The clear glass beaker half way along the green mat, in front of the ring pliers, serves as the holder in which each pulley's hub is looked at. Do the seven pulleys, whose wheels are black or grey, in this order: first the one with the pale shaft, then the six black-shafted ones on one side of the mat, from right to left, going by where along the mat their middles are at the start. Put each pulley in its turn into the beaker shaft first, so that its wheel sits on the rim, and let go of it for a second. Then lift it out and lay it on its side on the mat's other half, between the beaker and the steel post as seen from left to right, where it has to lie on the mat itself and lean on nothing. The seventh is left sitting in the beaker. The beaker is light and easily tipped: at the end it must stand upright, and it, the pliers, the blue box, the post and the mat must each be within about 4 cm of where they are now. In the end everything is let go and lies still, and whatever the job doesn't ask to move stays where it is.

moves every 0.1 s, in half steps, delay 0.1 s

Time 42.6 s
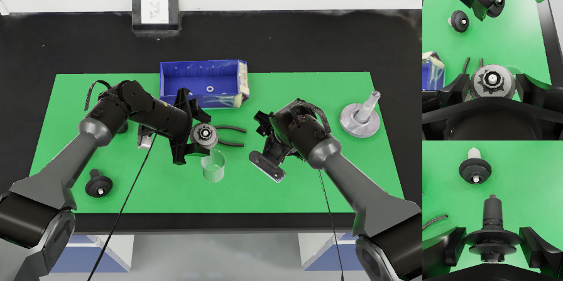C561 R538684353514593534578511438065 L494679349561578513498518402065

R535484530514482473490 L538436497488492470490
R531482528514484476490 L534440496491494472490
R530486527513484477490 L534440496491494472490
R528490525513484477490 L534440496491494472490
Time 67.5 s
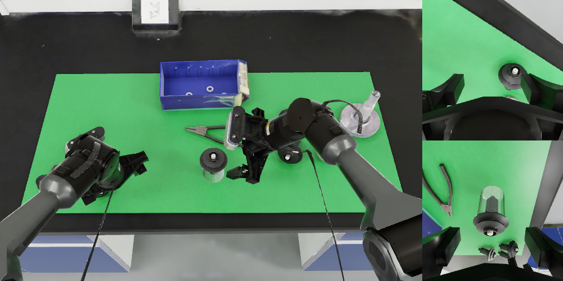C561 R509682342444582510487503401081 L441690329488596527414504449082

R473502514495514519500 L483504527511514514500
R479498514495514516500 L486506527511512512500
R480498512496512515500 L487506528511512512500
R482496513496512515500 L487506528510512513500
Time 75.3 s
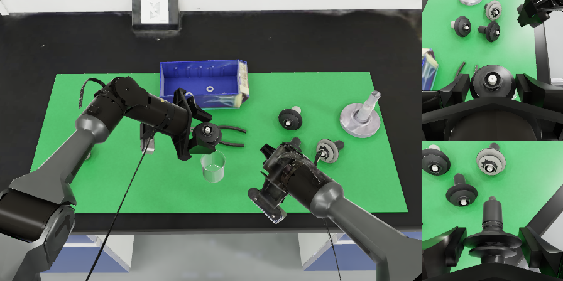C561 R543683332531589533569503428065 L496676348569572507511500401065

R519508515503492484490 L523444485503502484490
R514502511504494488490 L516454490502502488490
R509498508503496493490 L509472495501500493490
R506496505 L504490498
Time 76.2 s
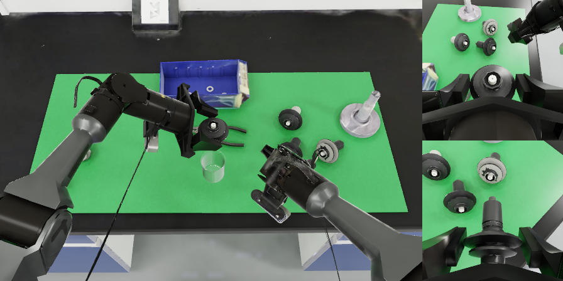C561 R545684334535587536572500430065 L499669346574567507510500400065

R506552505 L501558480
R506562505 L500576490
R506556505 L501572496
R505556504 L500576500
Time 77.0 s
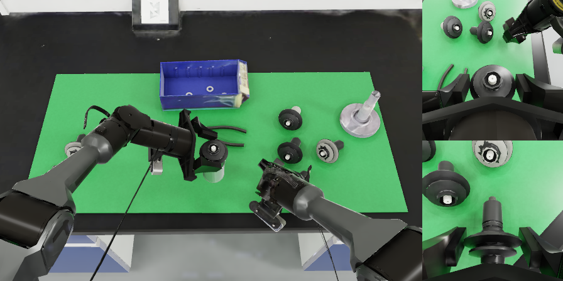C561 R545703334536586535572498431065 L499689343575566509511501401065

R503522497 L501546496
R504510495 L501530493497506503490
R504504495 L500522490497506503490
R504502495 L499518489496506502490
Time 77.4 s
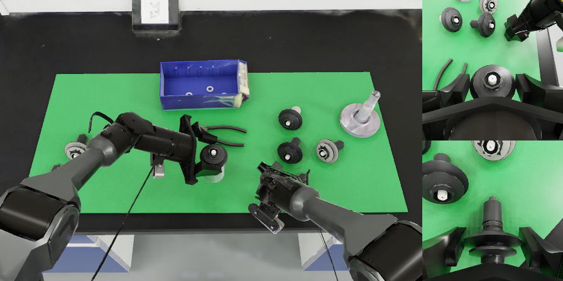C561 R545705335536586536572499431065 L499692343575566510512502401065

R504502495 L499516489497506503490
R505502494 L499516489497506503490
R505502494 L499516489497506503490
R504502495 L499514489497506503490
R504502495498502499518 L499512492
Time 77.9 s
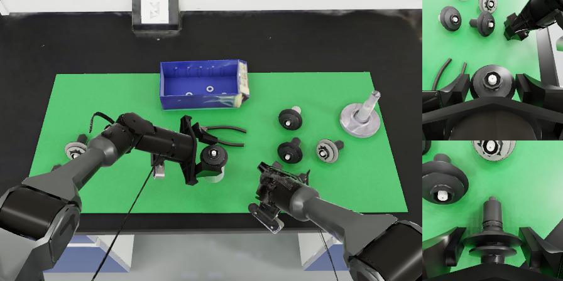C561 R545705335536586536572499430065 L499694343574566509511502401065

R504502495498502499518 L499506492
R504502495498502499515 L501502493
R503500497 L501500496
R503500497
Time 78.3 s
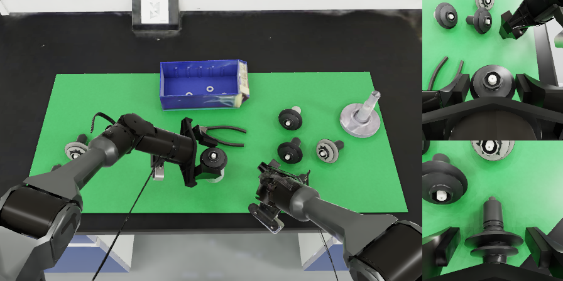C561 R545706335536586536572499430081 L499695342574567508509501400065

hold
hold
L500498500500500500518
L500500500500500500518
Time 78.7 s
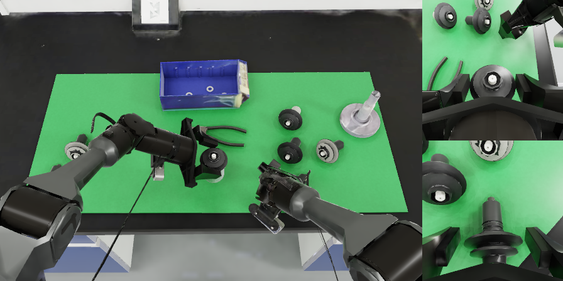C561 R545705334536586535571499430081 L499695342574567507509501400067

L500500500500500500514
hold
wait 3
R492484494 L487484503
R487468487 L476470504500498500500
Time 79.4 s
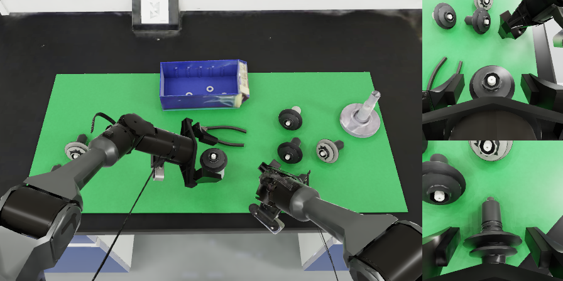C561 R545706334537586535571498429081 L499694342574567507509501400082

R477456484499506507500 L457460506507502503500
R467448484499512514500 L440456511517508508500
R466462488497518523500 L431474516526516516500
R469476490494524526500 L427490521532522521500
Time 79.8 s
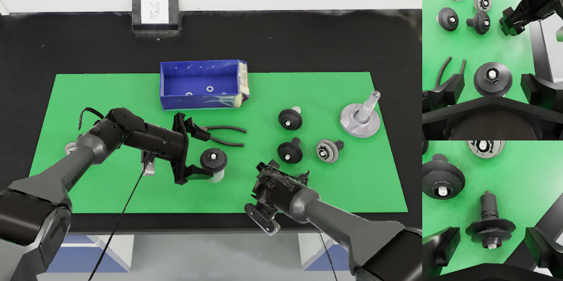C561 R542700330534589531566500425081 L492688342572569508504507400082

R468488495492526529500 L427504523535526526500
R469490500493526531500 L427510523535526526500
R465490505494526533500 L424512524537528527500
R462490505494526533500 L423512525537528527500
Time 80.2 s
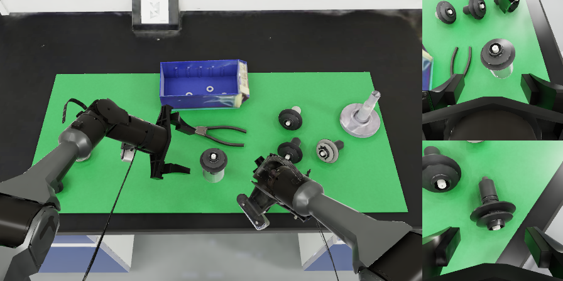C561 R538699329525595521553505416081 L480689345564576510486524404082

R458490507492526535500 L420512526536530529500
R454490509492526535500 L419512524535530530500
R453488511494526536500 L416512525532530531500
R450484514493526538500 L414512523532530531500
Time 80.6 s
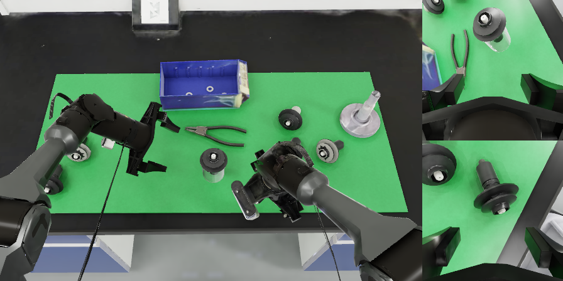C561 R533698328512598513539508408081 L468691348555582512465537414082

R448480517494526539500 L411512524530532532500
R444478519494526539500 L409512524532532534500
R444474522496526540500 L406510524531534535500
R443470523494526542500 L404510523528534535500
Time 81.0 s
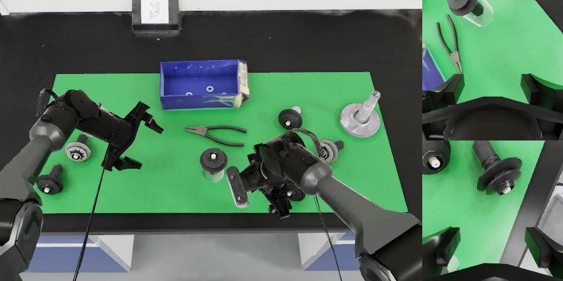C561 R527697329497600508526508404081 L455692351545588515444541428082

R442466528496526543500 L403508522527534537500
R441462529498526544500 L400508522525536539500
R440456533498526544500 L397506519523536539500
R440452536499526546500 L394504520523536539500
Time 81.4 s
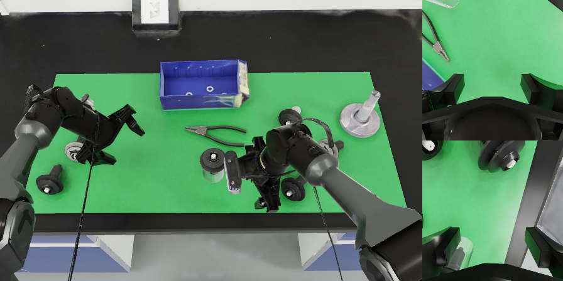C561 R521694331480598504511507401081 L442693353534593517424537446082

R440448542499526546500 L392504516520536539500
R442444543498526547500 L389502516519538541500
R455454536501520537500 L419500514513526531500
R455450536503518538500 L417498513513526531500
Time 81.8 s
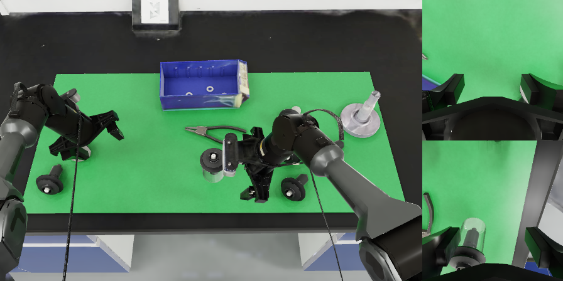C561 R515690334466594504500504400081 L429693353523596517412528463082

R456446539503520538500 L415498513512528533500
R459448539505518535500 L423496512512524530500
R461448538504518534500 L426496512510522529500
R464450538505518532500 L429496512509520528500
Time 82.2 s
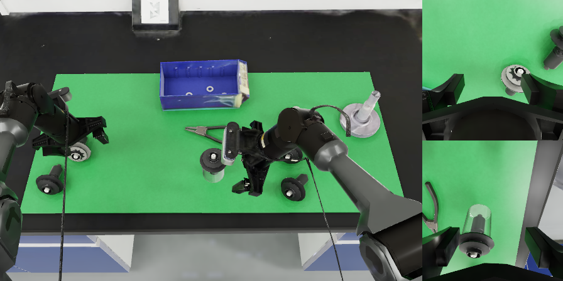C561 R512687337455589504493501400081 L419692353514597517404518477082

R467452538505518532500 L433496513510518526500
R468452536506518531500 L439496512508516525500
R470452537506516528500 L444496512508514522500
R474456535508514525500 L456496513509510518500
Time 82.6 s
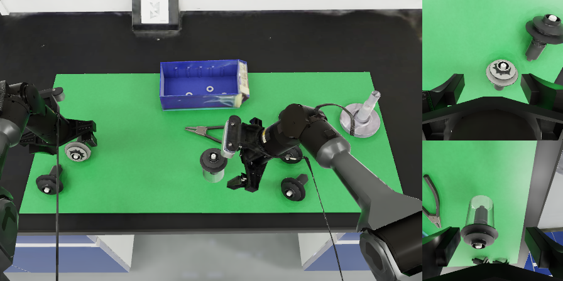C561 R509686338448585504489498401081 L413692352509598517402511486082

R477462535508514522500 L459496513507508516500
R478466534508514522500 L459496513507508516500
R477470535507516523500 L456496513506508518500
R477470535508516525500 L454494512506510518500
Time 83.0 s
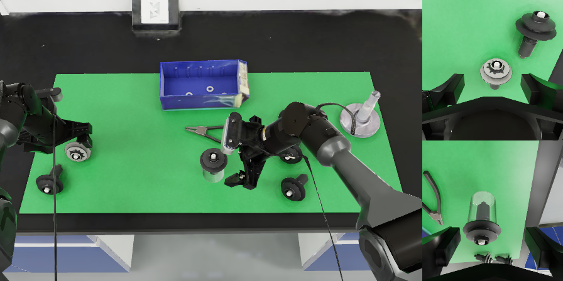C561 R509686339445584505487497401081 L411692352507598517401509490082

R478472534507516523500 L454494512506510518500
R482472529506514521500 L460498514507506516500
R484472526506514518500 L466498514507504513500
R486470524507512516500 L470498515507502513500
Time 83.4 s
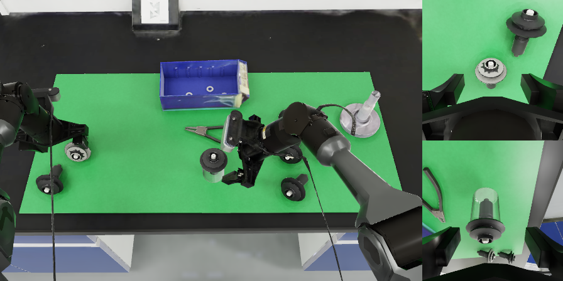C561 R508686340443582506486497401081 L408691352505599516400506493082

R486470524507512516500 L472498516507502513500
R486468524507512516500 L472498516508502512500
R486468524507512516500 L473498514508502512500
R486472520504510514500 L477498515507502511500
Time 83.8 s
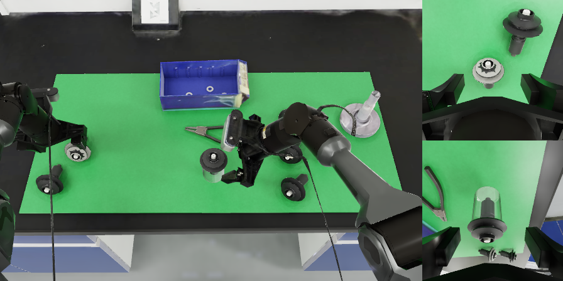C561 R507686341442581507485498401081 L407691352503599517400504493082

R490476512502508510500 L484498510505500507500
R494482508502504507500 L491500505
R496486505 L496500505
R497490503
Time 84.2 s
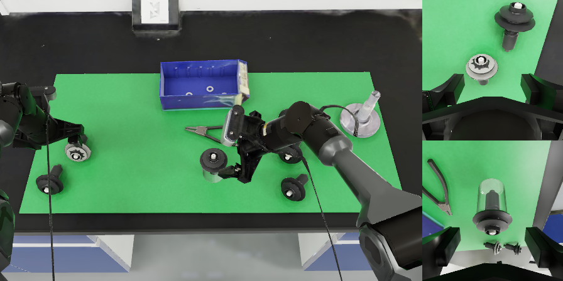C561 R506684343438578510481498402081 L405691354500598519400501494082

R499494502
hold
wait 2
R490510500 L513514503
R480520499 L527528504498502499500
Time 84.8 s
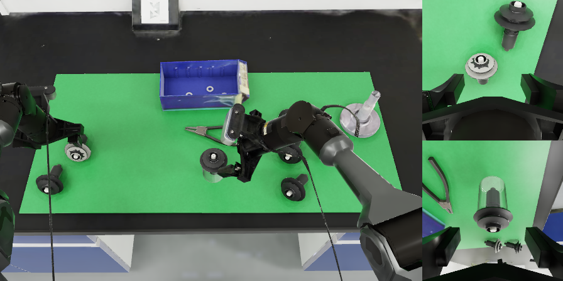C561 R506683343438577511481498402081 L405691354500598520400501494082

R469540500 L535554508
R460562499 L539578509
R470556496 L526564506
R474554494 L516558505
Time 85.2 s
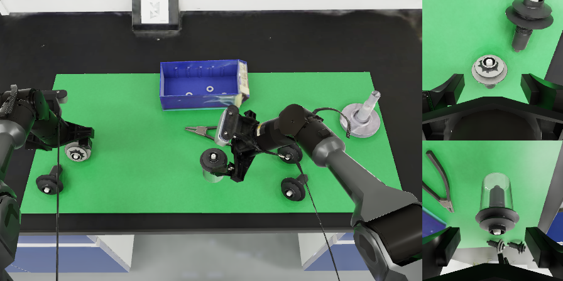C561 R502687345437577513480500402081 L409698356500598520400501495082

R475550496 L508556506
R478544495 L505552504
R482540493 L504544501
R489528491 L504528498
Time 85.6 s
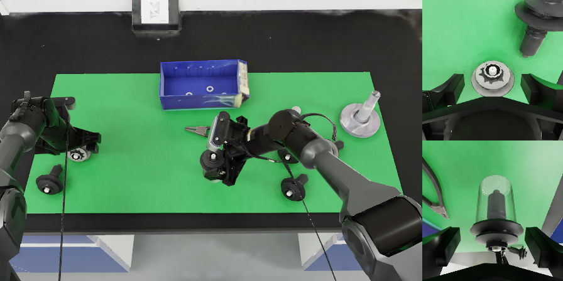C561 R498693346437577513480500402081 L410706357500598520400501495082

R493520489 L505516497
R494516488 L507510495
R496514486 L505510494
R498512490 L505510494
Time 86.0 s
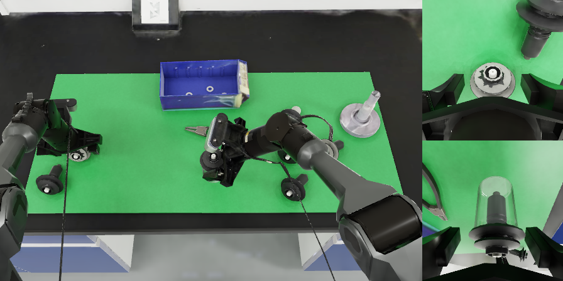C561 R497694345437577513480500402081 L410707357500598520400501495082

R499508494 L505510494
R501504496 L504508495
R501502496 L503506497
hold
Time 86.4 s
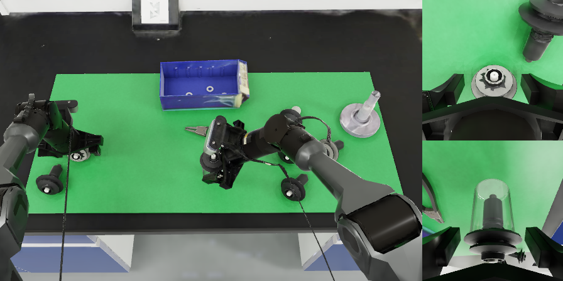C561 R497696344438577511480499402081 L411708357501598519400502495082

R500500500500498500460 L501500498500500500460
R500498500500498500460 L500500500500500500460
R500498500500498500460 L500500500500500500460
R500498503500500500460 L500500500500500500460
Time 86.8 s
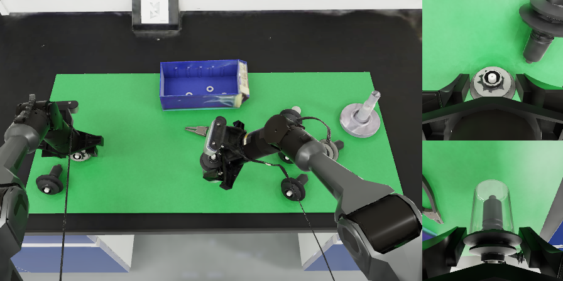C561 R497696344438577511481499402064 L411708356500598519400501495065

R500498503500500500460 L500500500500500500460
R500498503500500500460 L500498500500500500460
R500486503 L507488503501496498490
R500474503502500501490 L513476506502494494490
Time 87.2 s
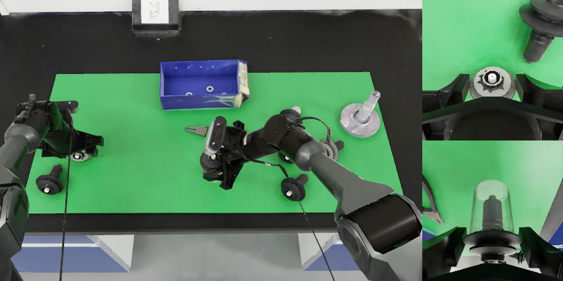C561 R497696344438577511481499402064 L411708356500598519400502494065

R503450503 L535466508501484486490
R505428504 L556456510503476477490
R505404504 L570452513504470473490
R505390504503504503490 L574452513503468471490
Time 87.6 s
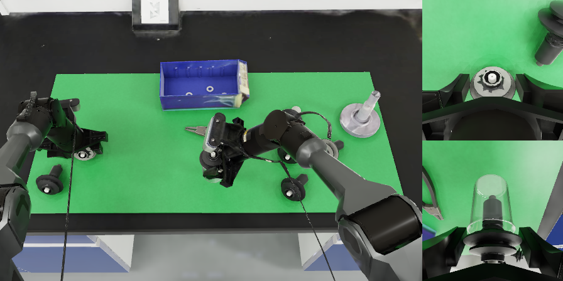C561 R497690344438578510482498402064 L417706357506598518402509483065

R505400504503504503490 L562454512503472474490
R528426500508500491490 L568454511501470470490
R551448497515496479490 L576452510501466467490
R571474495517492470490 L588448509499464463490
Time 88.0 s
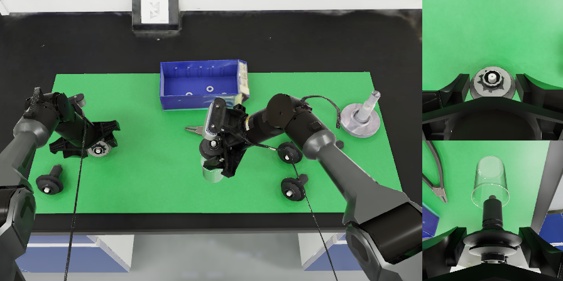C561 R500679343442581509485501401065 L427703358516597519408522466065

R578488499519490467490 L593446509496464461490
R582500500519490464490 L596444505494464459490
R587508498517490463490 L596442505493464458490
R591514496516488461490 L596440503490464458490
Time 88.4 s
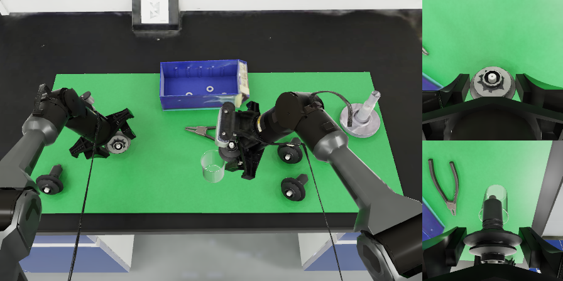C561 R510678342456589512492510401064 L440700358527594519420533449065

R592516497516488461490 L596438503488464457490
R592516497516488459490 L595436500487466456490
R595516497516486459490 L597434498485468455490
R598514497514486457490 L596430495482468455490
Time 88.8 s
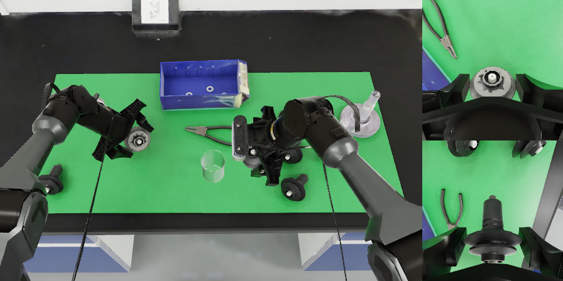C561 R525680340476596515505517402064 L455695358542589518442542430065

R599514498512484456490 L596428493481470456490
R602512498511484455490 L594426491480470455490
R602512498511484455490 L594424489478472454490
R605510497509482454490 L593420487475474454490
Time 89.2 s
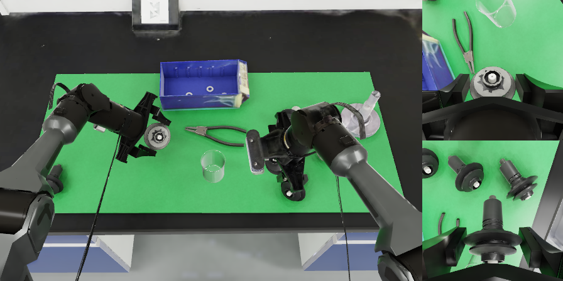C561 R537681338494598518517519403064 L468690356554583517464541416065

R605510497509482451490 L593418487474474453490
R605508497509480451490 L592416485472476452490
R603506496506480451490 L589416482471476453490
R602502498505480450490 L588414481468478454490
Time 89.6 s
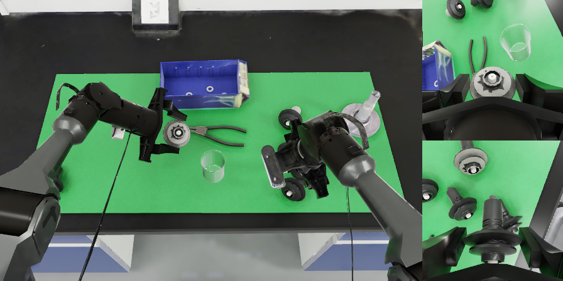C561 R550682336513597521531516406064 L481684354565574515485532406065

R594502501505480453490 L580414480470480455490
R577500503503484461490 L562422483477486461490
R570500505502484466490 L554426484481490466490
R565500506502486466490 L548428485482492468490
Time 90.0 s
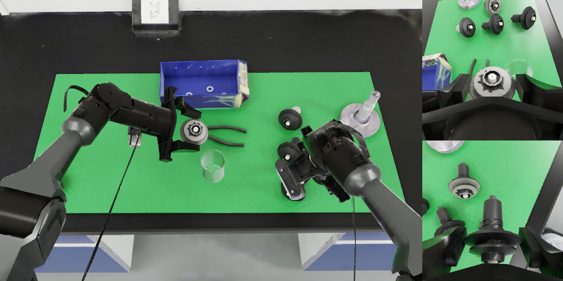C561 R559682334525594522540511409064 L489680352573567513499520402065

R562500506501486467490 L545428485482494468490
R558500508502488468490 L543430486485496470490
R551500507501488473490 L537434486489496473490
R546502509500490474490 L534438486489498476490
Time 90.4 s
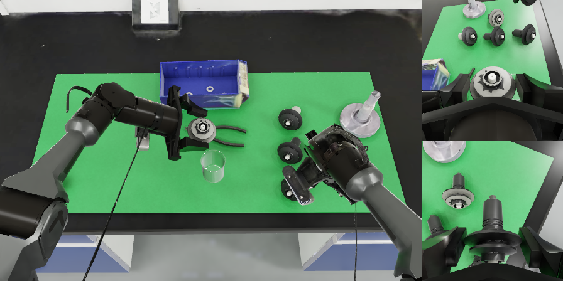C561 R563683333532592523544507411064 L493677352576564512505513401065

R545504511500490474490 L531438487489498476490
R545506511500490474490 L531438487490498474490
R545508508499490473490 L531438487490498474490
R541508510500490474490 L530440485492500475490
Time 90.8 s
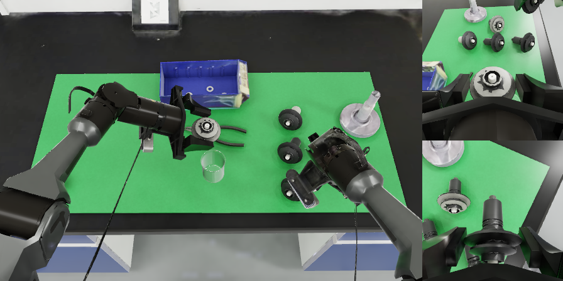C561 R566683333536590523547503412064 L496675351578561512508508401065

R537506512500492477490 L526444487494500479490
R531502512501494480490 L520446488495502481490
R528502513501494483490 L519448489497502482490
R528502513501494483490 L518448491498502480490
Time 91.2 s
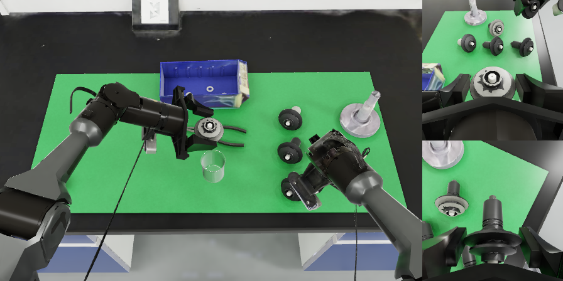C561 R567684333538590523548503412064 L497674351579560511510506401065

R528502513501494483490 L518448491498502480490
R525500510500494484490 L515454491498502483490
R519498508500496487490 L509464495502502488490
R513498506501498493490 L505476497501502493490
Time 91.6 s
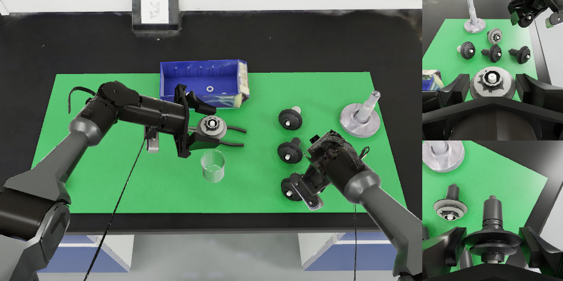C561 R569684334542587524550500413064 L499669350583555510509504401065

R509498502 L501488498
R504498501
hold
hold
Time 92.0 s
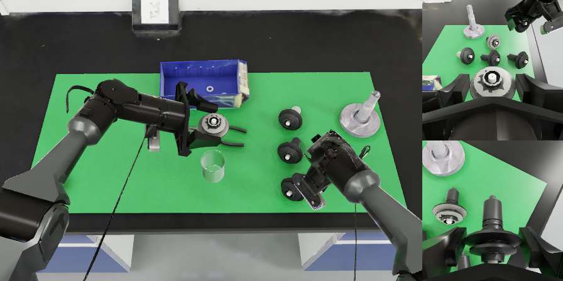C561 R570684335543587525550499414064 L500668349584554509508504400065

hold
R502514501 L500510487500502500490
R502528501 L500518474497506500490
R502542501 L499546466494510501490
R502548501497500503490 L496570463492514501490
R500532503 L497558472493512499490
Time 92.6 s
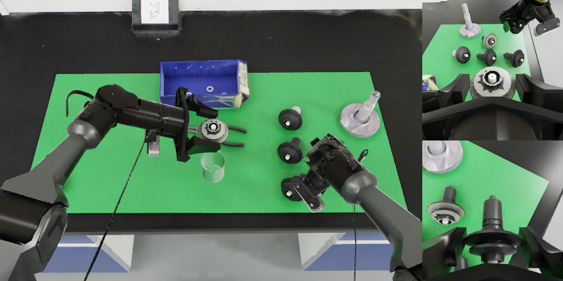C561 R570690335543587524550499414064 L500672345584553506505504400065

R500532503 L501568480494508501490
R500536500 L504582485494506501490
R498546499 L505592491494504501490
R497550497 L501594496
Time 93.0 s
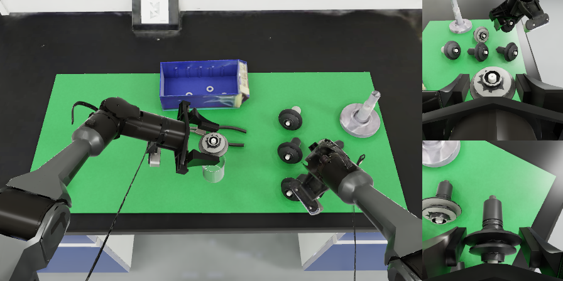C561 R571696335543587524551498414064 L500681343585553502501503400065

R496548499 L501580496
R494546501 L502566491
R493538499 L502550488
R494530498 L501540486494504501490
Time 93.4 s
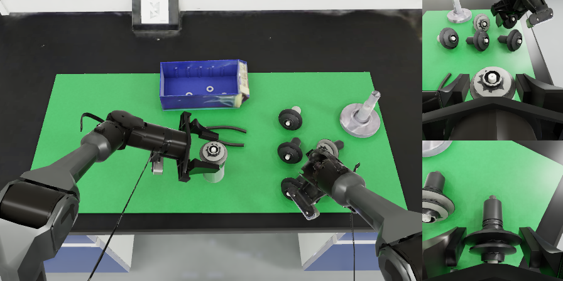C561 R571704335543587524550499414064 L500690344585553504503503400065

R495516496 L501530486494504501490
R495506496 L503524484494506501490
R495502496 L501520483494506501490
R495502493 L501518483494506501490
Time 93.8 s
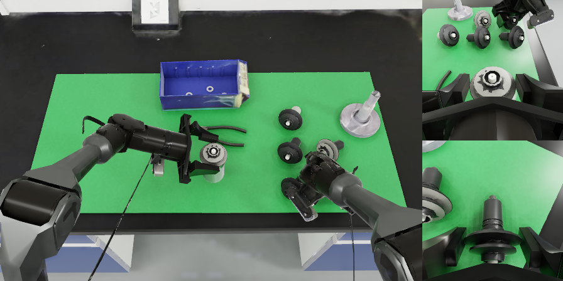C561 R571705335543587524550499413064 L500692344585553504503503400065

R495502493 L501518483493506502490
R495502493499498502518 L501518483493506502490
R495502493499498502518 L501516483494506501490
R497502495499498502515 L501510483494506501490
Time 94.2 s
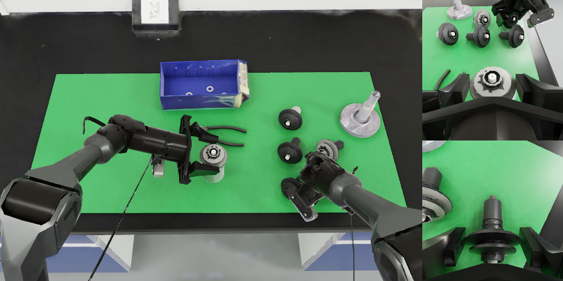C561 R571706335543587524550499414080 L500693344585553503503502400065

R497500497 L503504487
L502502491
L501500496
hold
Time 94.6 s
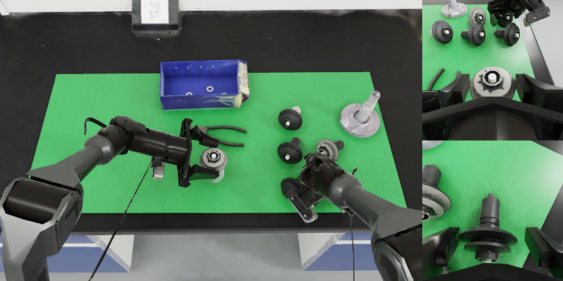C561 R570706335542587524551499414081 L500694342585553501500501400065

L500500500500498500518
L500500500500498500518
L500500500500498500514
L499500502
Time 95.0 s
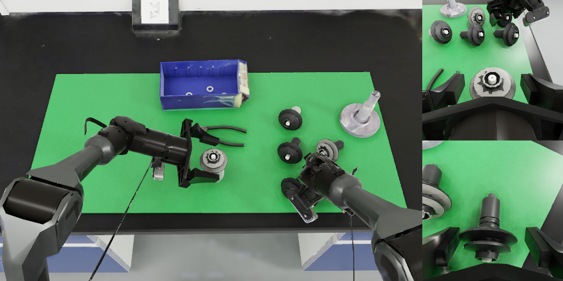C561 R570706335542587524551499414081 L500694342585553500500500400081

L499500502
hold
hold
R493484497 L488484506
R486468491 L477470507
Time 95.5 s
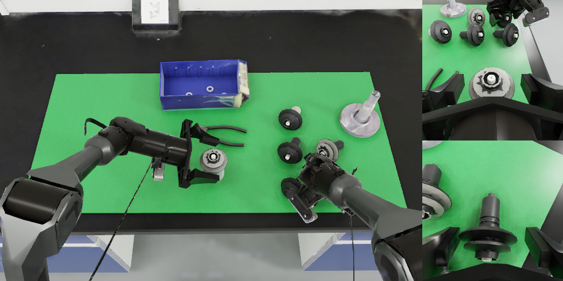C561 R570705335542588524551499414081 L500694341585553500501500400082

R475450490 L452460508511502506500
R469438490501498498500 L433456510520506511500
R459436503503492497500 L420470513531510515500
R452440512504486495500 L416486515538514520500
